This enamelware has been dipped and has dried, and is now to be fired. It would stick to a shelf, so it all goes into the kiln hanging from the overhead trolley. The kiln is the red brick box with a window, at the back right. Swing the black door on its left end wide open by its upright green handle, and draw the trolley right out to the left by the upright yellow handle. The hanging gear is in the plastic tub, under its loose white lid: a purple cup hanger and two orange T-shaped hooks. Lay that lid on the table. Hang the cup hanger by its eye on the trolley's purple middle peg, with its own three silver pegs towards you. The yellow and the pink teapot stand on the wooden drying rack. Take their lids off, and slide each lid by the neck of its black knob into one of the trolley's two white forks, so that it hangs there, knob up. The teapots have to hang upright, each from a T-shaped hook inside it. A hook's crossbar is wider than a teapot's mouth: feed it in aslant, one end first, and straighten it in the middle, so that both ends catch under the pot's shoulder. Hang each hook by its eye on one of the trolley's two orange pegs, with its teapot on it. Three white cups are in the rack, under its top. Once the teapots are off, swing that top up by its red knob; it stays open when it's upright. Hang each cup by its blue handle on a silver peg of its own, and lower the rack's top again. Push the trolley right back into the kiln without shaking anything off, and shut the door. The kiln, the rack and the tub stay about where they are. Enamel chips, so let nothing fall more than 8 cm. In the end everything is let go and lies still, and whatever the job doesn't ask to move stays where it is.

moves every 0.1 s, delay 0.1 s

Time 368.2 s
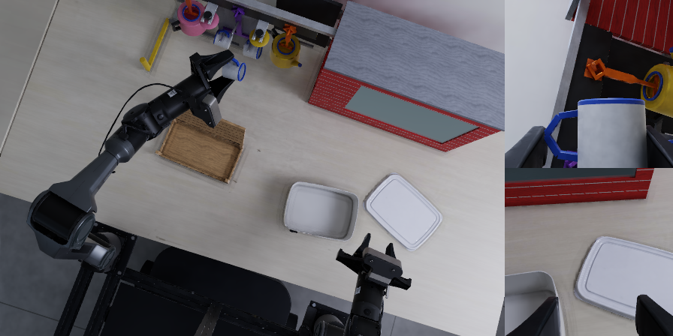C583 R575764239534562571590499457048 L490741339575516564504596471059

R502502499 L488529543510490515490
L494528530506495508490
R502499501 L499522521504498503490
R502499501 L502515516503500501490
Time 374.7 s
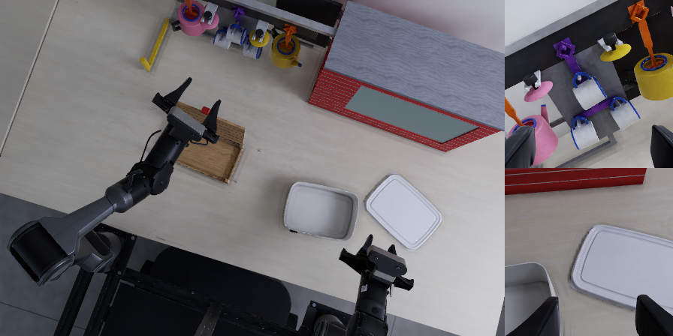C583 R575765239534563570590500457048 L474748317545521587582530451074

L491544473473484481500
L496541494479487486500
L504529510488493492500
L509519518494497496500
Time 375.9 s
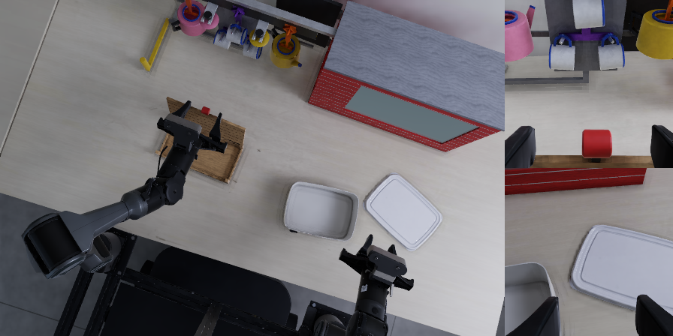C583 R575765239534563570590500457048 L474764315535537586593500463074

hold
hold
hold
hold
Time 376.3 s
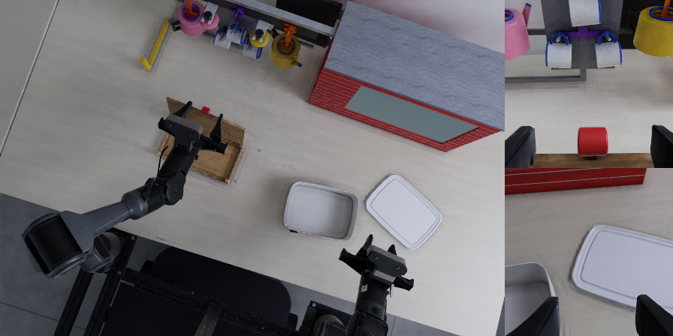C583 R575765239534563570590500457048 L474764315535537586593501462074

L500500500501500500460
L500500500501500500460
L499500500500500500460
L499499500500500500472
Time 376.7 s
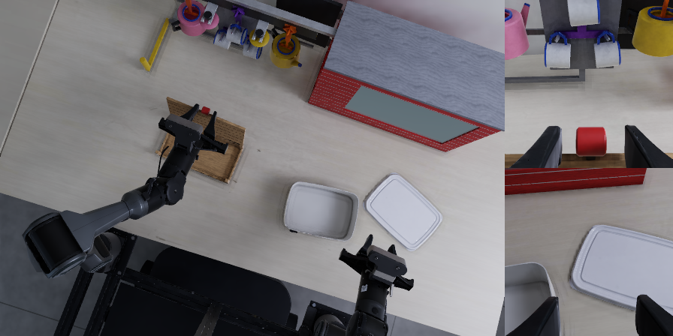C583 R575765239534563570590500457048 L474764315535537586592500462028

L499499500500500500485
L499499500500500500495
L500500499500500500495
L500500499500500500495
L500500500500500500505
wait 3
L495498487499501501500
L491495474497501502500
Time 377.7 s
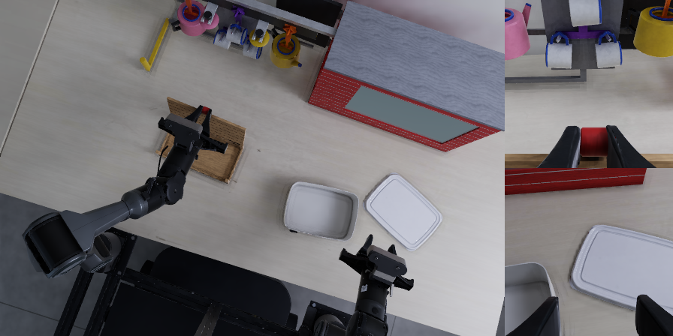C583 R575765239534563570590500457048 L474764315535537586592500462018

L485498463496501502500
L483502458495500502500
L482509458495500502500
L482513460495500502500
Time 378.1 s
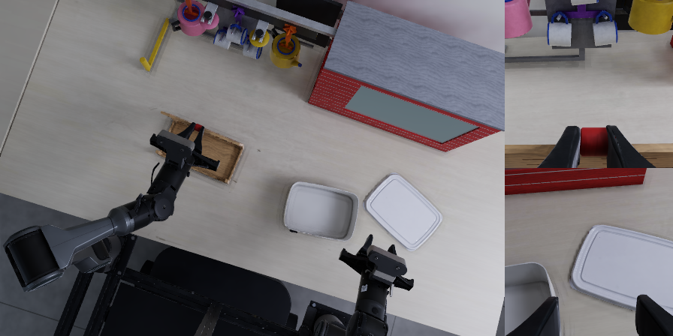C583 R575765239534563570590500457048 L468765301535544583592501461018

L484519463495499502500
L485523465495499502500
L486528469495499502500
L487532472495499502500
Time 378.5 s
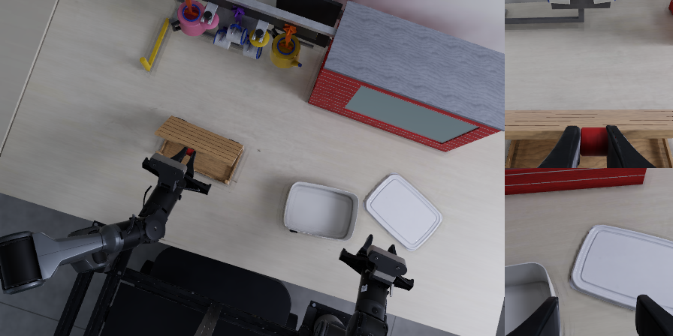C583 R575765239534563570590500457048 L464772290534550580592501461018

L490536479496499502500
L492540484496499502500
L494535491496499501500
L495528497
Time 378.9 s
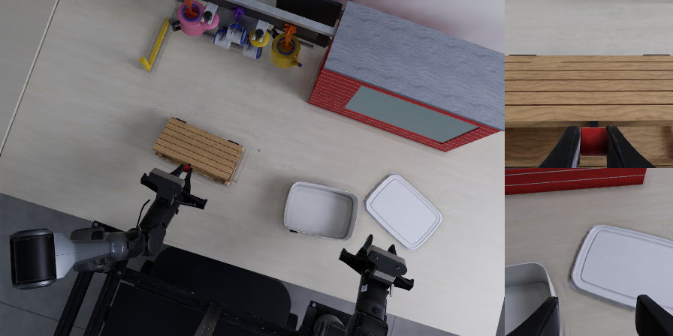C583 R575765239534563570590500457048 L460786282532557576592500461018

L497522500499499500500
L498520501499499500500
L499512502
L499505502
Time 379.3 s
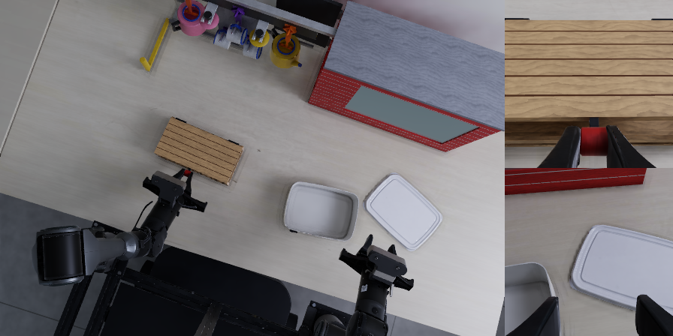C583 R575765239534563570590500457048 L460792281532559574592500460018

L499500502
L499499502
L499499502
L499499502
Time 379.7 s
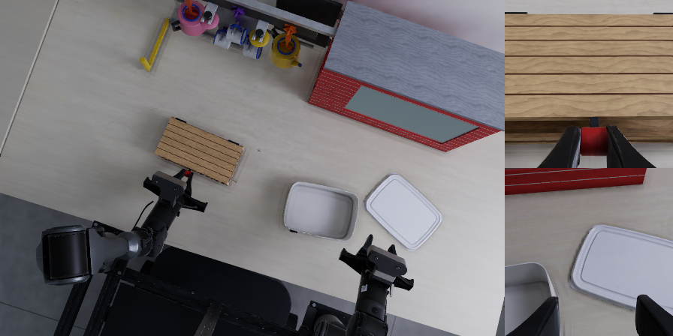C583 R575765239534563570590500457048 L460793281532559574592500460018

L499499502
L500499502
L500499502
hold
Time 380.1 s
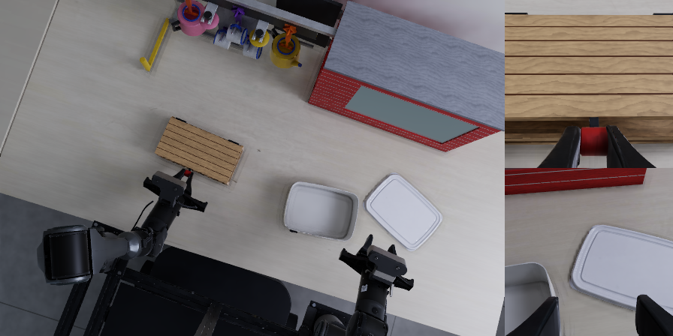C583 R575765239534563570590500457048 L460793281532559575592500460018

hold
L500499501500499500523
L499499501500499500523
L500500500500500500513
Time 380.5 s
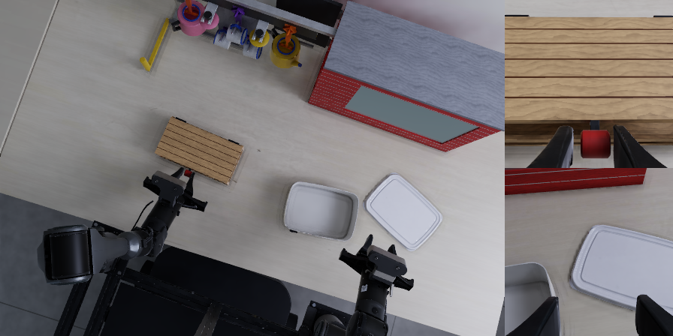C583 R575765239534563570590500457048 L460793282532558575592500461039

hold
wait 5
L496493489
L492486478
L483480489499497498500
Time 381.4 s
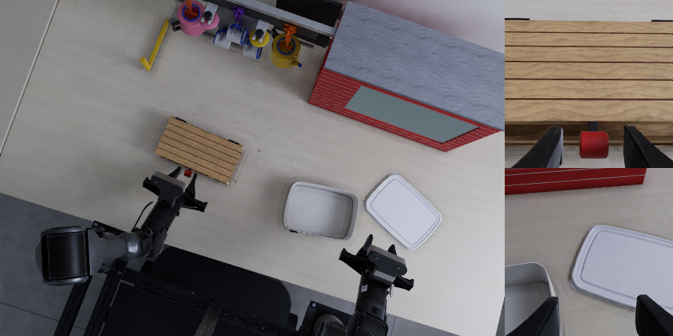C583 R575765239534563570590500457048 L460790279533557575592499461040

L473478506499492495500
L471480528500489492500
L473485540501488492500
L476488547501489493500
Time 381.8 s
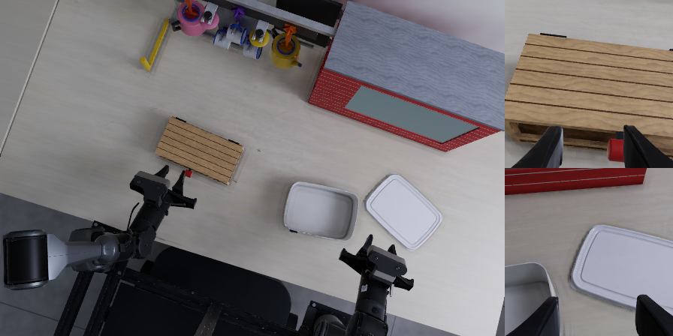C583 R575765239534563570590500457048 L451783285527555579596491474040

L480489548501491493500
L482489551501493495500
L483490555501494497500
L481494561500496501500
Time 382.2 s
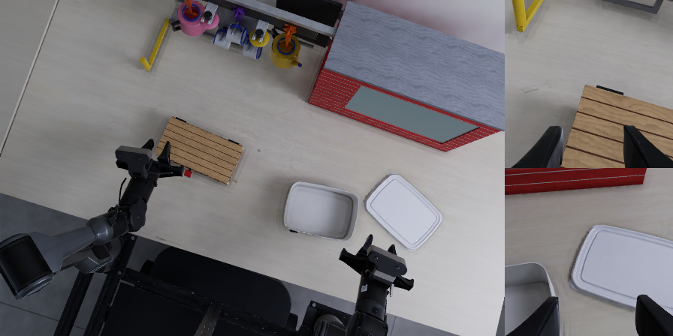C583 R575765239534563570590500457048 L443780303519552583598485487040

L478498565499498503500
L476503570497502506500
L475507573495505509500
L477511572495507512500
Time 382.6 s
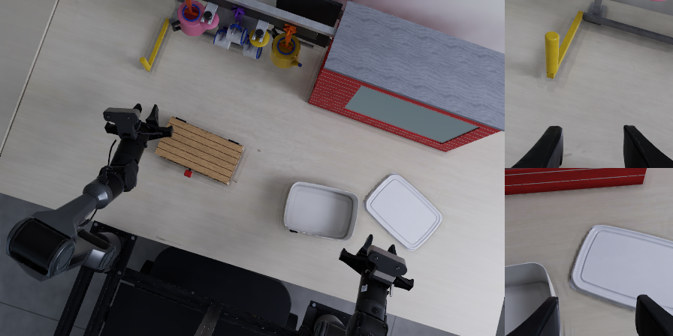C583 R575765239534563570590500457048 L435779324515553583599488490040

L478514570495509514500
L488521560496507510500
L496527552498505506500
L502527538499502503500
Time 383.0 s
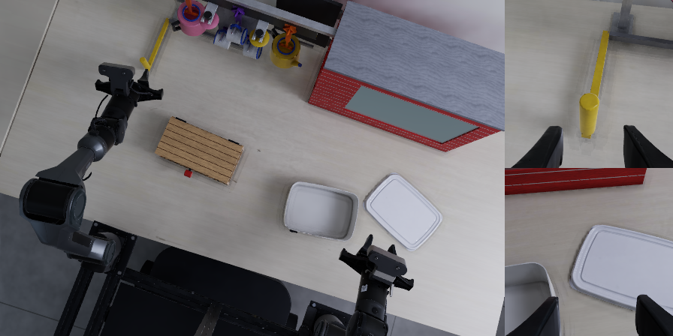C583 R575765239534563570590500457048 L429784348514558580599499483040

L505522529
L504510517
L502501509
L501497504
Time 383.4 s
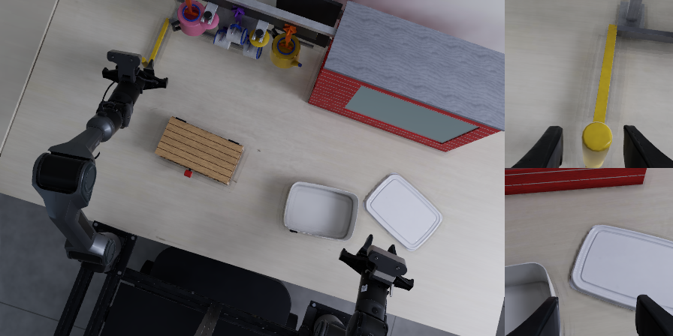C583 R575765239534563570590500457048 L430793356514561578598500482040

L500496503
L500497503
L500496503
L501497503
L501498501
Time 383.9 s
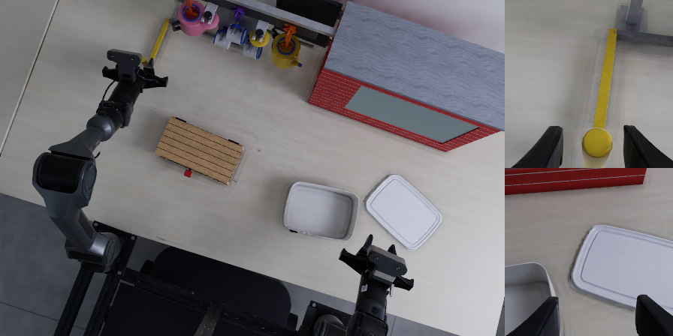C583 R575765239534563570590500457048 L430792356514560579598500482040

L500499501
hold
hold
L500500500499500500470
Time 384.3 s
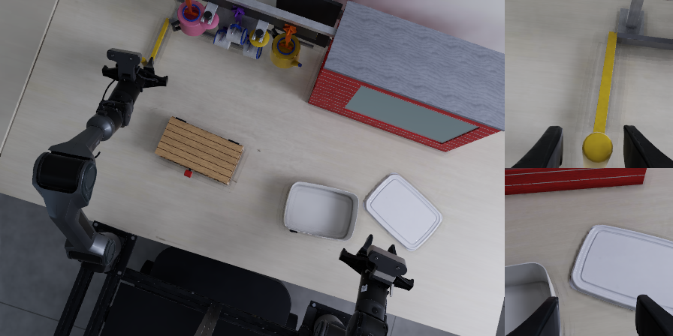C583 R575765239534563570590500457048 L430792357514559579598501482040

L500500500499501500470
L500501499499501500484
L500502499499500500495
L501501499499500500494
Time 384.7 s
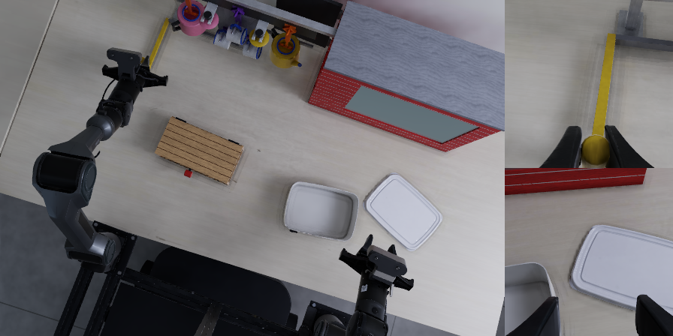C583 R575765239534563570590500457048 L430791357515559579598501482016

L500501499499500500494
L500502499499500500504
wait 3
L498501496
L497501493
L497502490
L496502487
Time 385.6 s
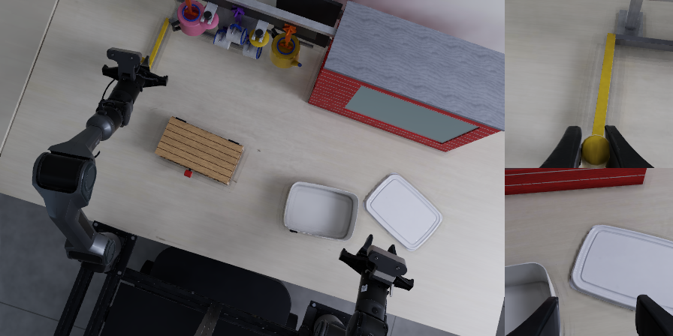C583 R575765239534563570590500457048 L430791357515559579598501481016

L496502485
L495502485
L496502488
L496502492
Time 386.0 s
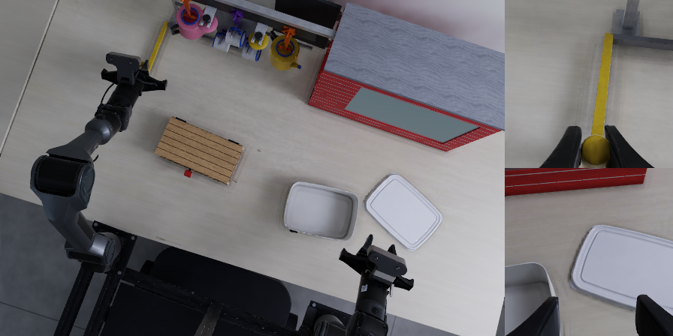C583 R575765239534563570590500457048 L430791354515559579598501481016

L497502494
L497502494
L496502494
L496502494
L497502496
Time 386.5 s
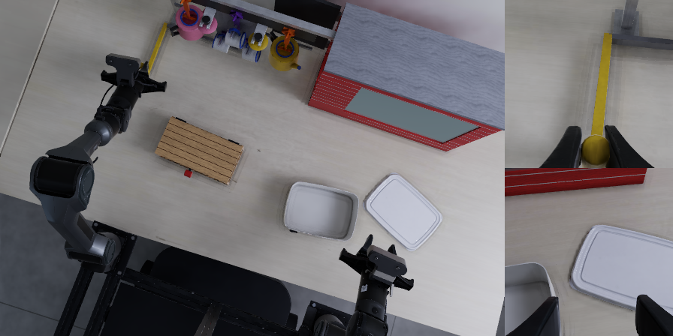C583 R575765239534563570590500457048 L430791353515559579598501481016

L497502497
L497502498
L498501499
L498501500
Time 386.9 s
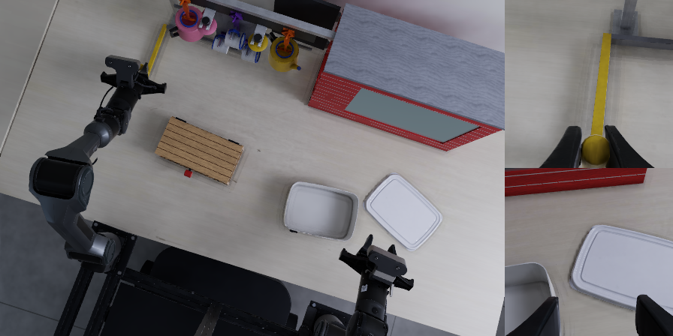C583 R575765239534563570590500457048 L430791352515559579598501481016

L498502500
L498501500
hold
hold
hold
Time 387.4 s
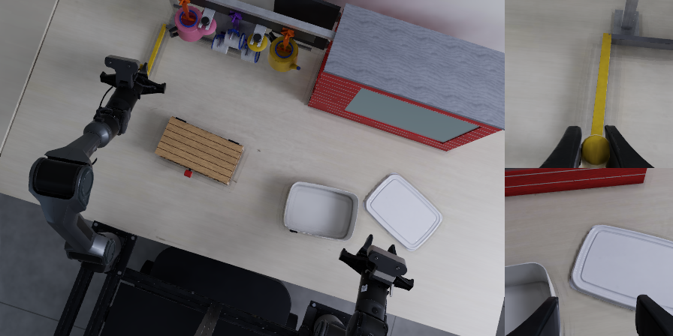C583 R575765239534563570590500457048 L429791352515559579598501481016

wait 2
L509501497500502500500
L519501494499504500500
L533501489499508500500
L545501484499511500500
L557501480499514500500
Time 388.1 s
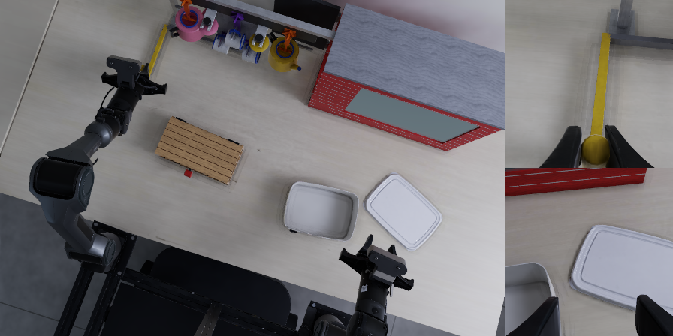C583 R575765239534563570590500457048 L433791351518559579597500477016

L562501479499515500500
L564501478499515500500
L564501478499516500500
L563500478499516501500
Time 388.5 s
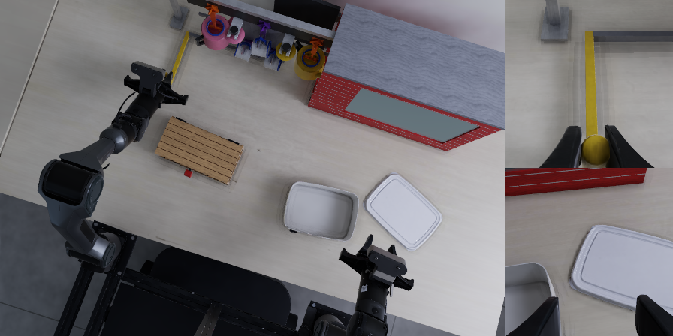C583 R575765239534563570590500457048 L450791345529560575593500463016

L563500478499515501500
L564500478499515500500
L565500478499515500500
L564499478499515500500
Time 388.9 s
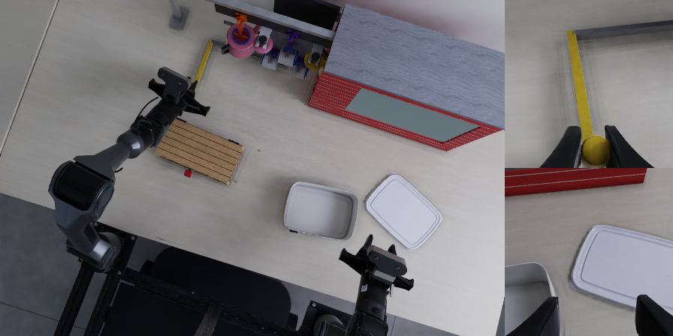C583 R575765239534563570590500457048 L464791340538561570588500452016

L565499478500515500500
L565499478500515500500
L565498478500515500500
L565498478500514500500
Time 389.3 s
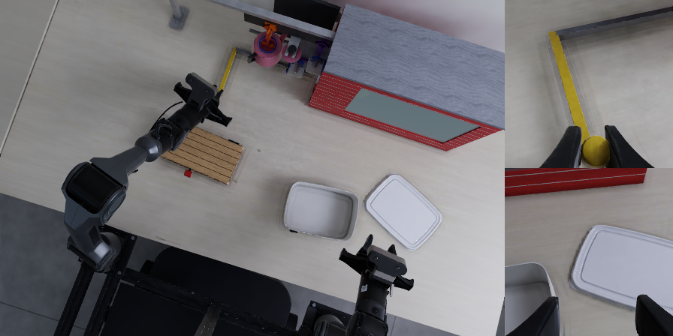C583 R575765239534563570590500457048 L481791335546562563580500441016

L565498478500514499500
L565497478501514499500
L564497478501513499500
L563497478501512499500
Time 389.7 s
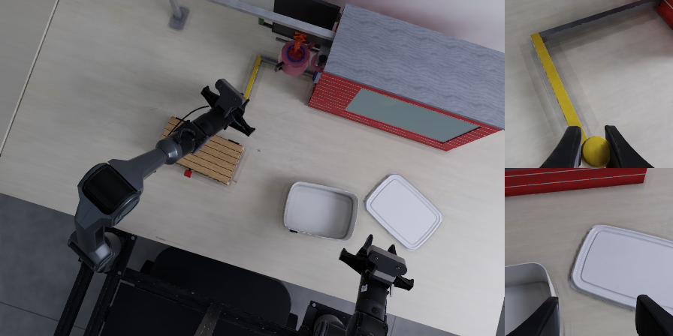C583 R575765239534563570590500457048 L498791329553564556572501430016

L562497479501512499500
L556497481501510499500
L550497483501509498500
L541497486501507498500
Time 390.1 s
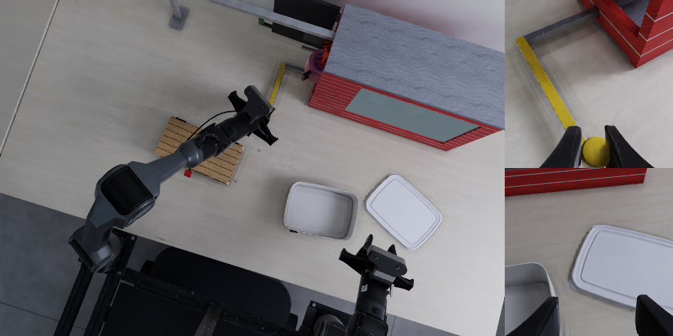C583 R575765239534563570590500457048 L516792323559565549563501423016

L535497488501506498500
L531497490501505498500
L530497491502505498500
L528497491501505498500
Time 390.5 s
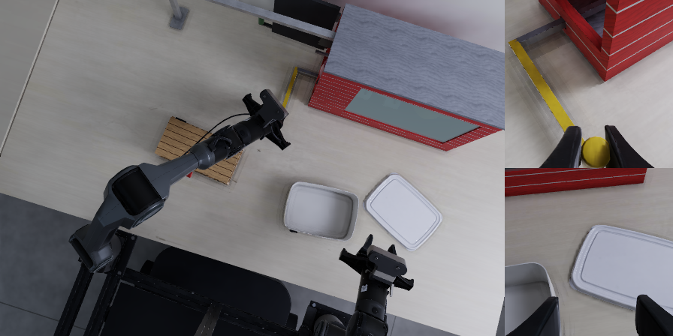C583 R575765239534563570590500457048 L522792321560565546560501420016

L527497491501505498500
L522497493501504498500
L517497495501504498500
L514497496502504498500
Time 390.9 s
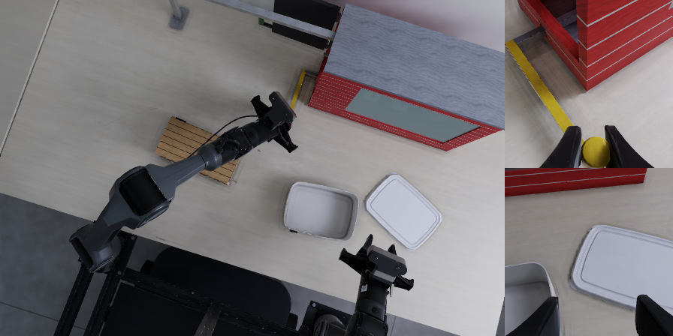C583 R575765239534563570590500457048 L527792319561565544558501419016

L513497496502503498500
L512497496502503497500
L512497496502503497500
L510497498501503498500
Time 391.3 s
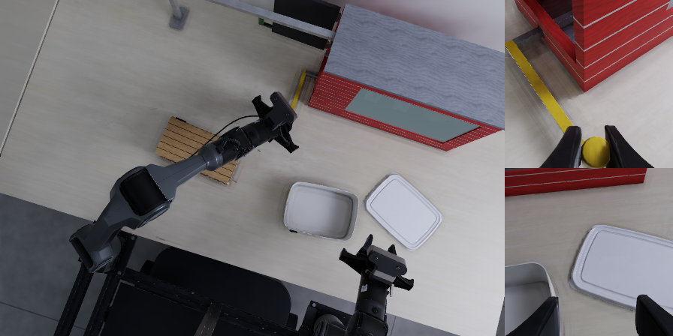C583 R575765239534563570590500457048 L528792319561565544558501419016

L509497498501502498500
L506498499
L503498500
L503497500
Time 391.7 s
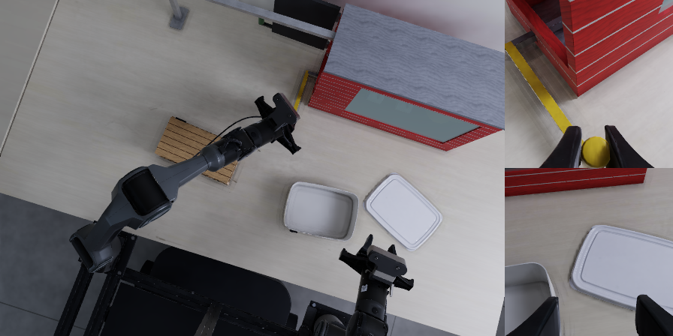C583 R575765239534563570590500457048 L529792318562565544557501418016

L503498500
L503498500
L503497500
L503498500
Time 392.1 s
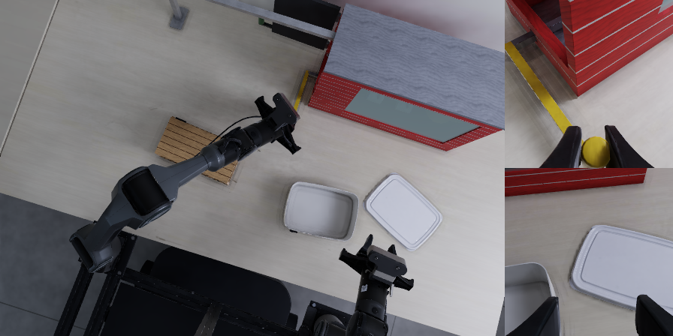C583 R575765239534563570590500457048 L529792318562565544557501418016

L503498500
L503498500
L503498500
L503498500
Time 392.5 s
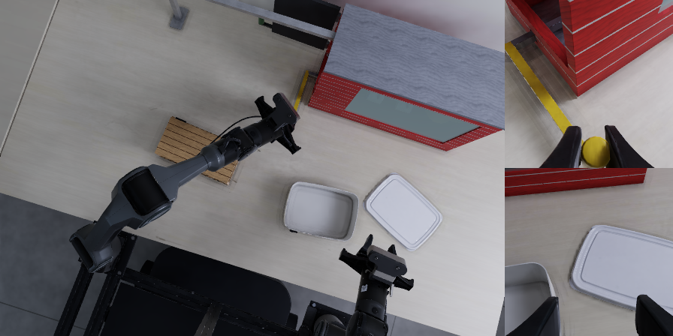C583 R575765239534563570590500457048 L529792318562565544557501418016

L503498500
L503498500
L503498500501500499523
L503498500501500499523
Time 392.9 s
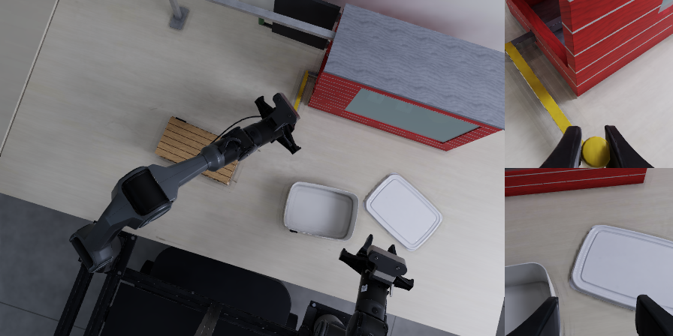C583 R575765239534563570590500457048 L529792318562565544557501418021

L502497499500500499513
L501494499
L501493500
L501494500
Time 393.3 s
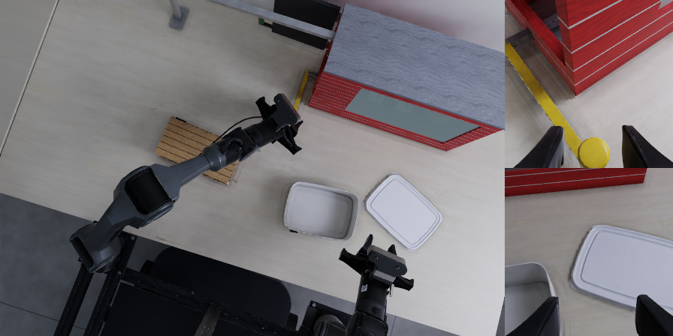C583 R575765239534563570590500457048 L530793318562565543557501418038

L500494500
L500495500
L500497500
L491492494
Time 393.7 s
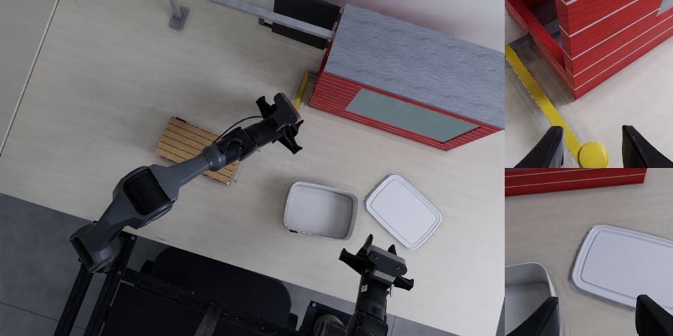C583 R575765239534563570590500457048 L530791318563564544557500418038

L481485489500499501500
L463487497501496501500
L449492508502492501500
L442498532504487499500
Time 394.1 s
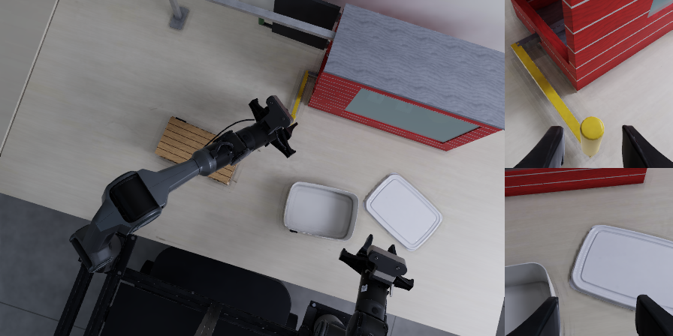C583 R575765239534563570590500457048 L524786316563564545558501418038

L439501553506482496500
L454495571509482491500
L468488579512484488500
L480484583514486487500
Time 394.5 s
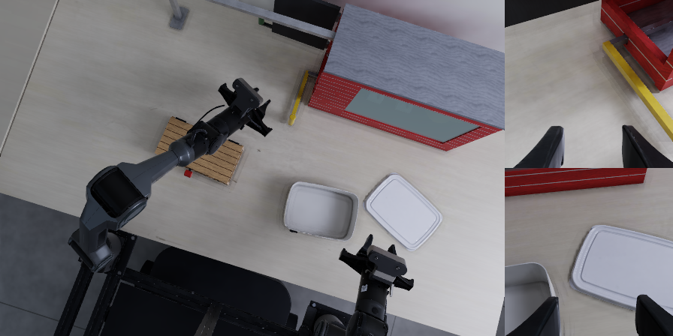C583 R575765239534563570590500457048 L506783336557554563573502432038

L484484583515488486500
L487486581515490486500
L489488579515492487500
L502498567511495492500
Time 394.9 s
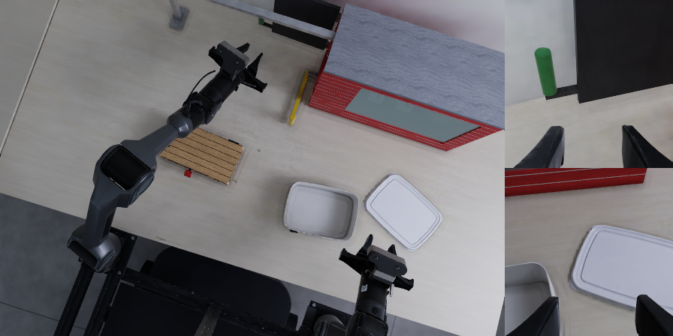C583 R575765239534563570590500457048 L502778364555532578582500442038

L513506557506498495500
L516512542
L517516529
L508516516498500502500
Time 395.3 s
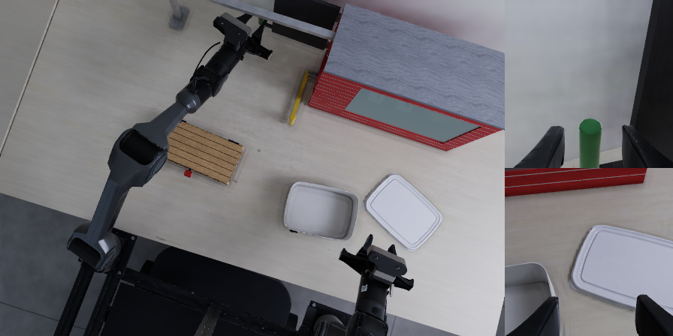C583 R575765239534563570590500457048 L507778381555522581583500444038

L502513507498499502500
L498511503498499502500
L498509501
L498509501
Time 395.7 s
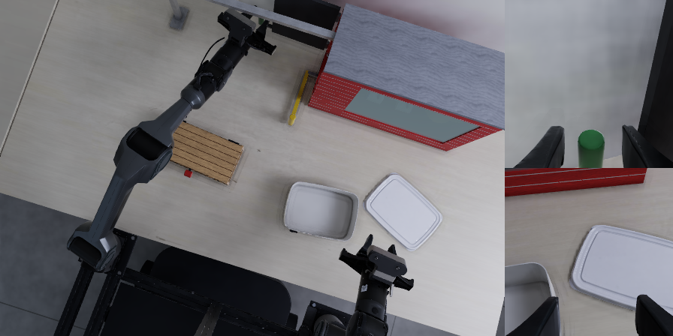C583 R575765239534563570590500457048 L508779382554523581583500444038

L498509500
L499508500
L499505500
L499503501
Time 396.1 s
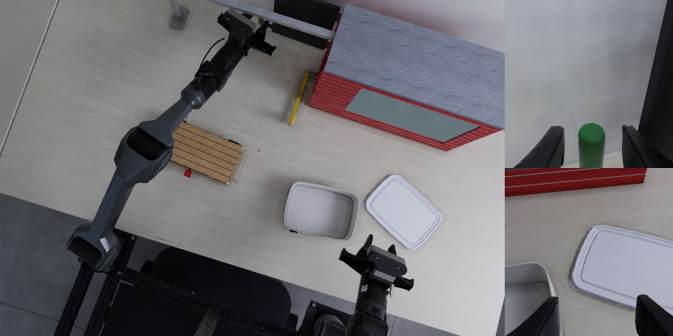C583 R575765239534563570590500457048 L508781382554525581583500445038

hold
hold
hold
hold
L500499500500500500472
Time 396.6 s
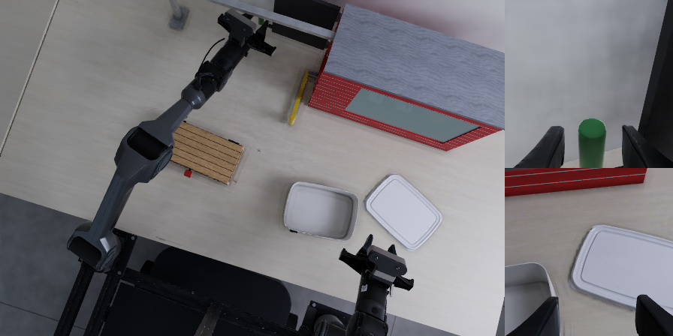C583 R575765239534563570590500457048 L508781382554525581583500445038

L500500500500500500472
L500500500500500500486
L500500499500500500495
L500500499500500500495
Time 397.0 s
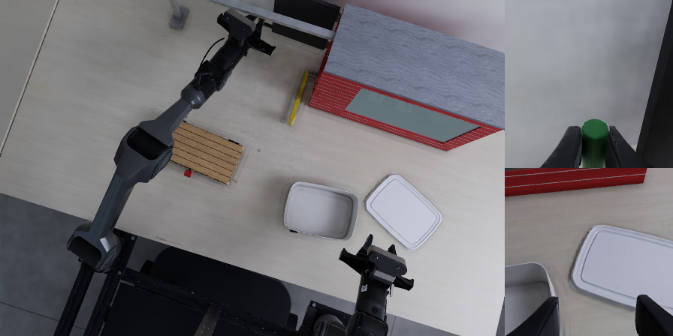C583 R575765239534563570590500457048 L508781383553525581583500445016

L500500500500500500495
L500500499500500500504
hold
L498501487499501501500
L496503474498502501500
L495504456497504502500
L495504443496506503500
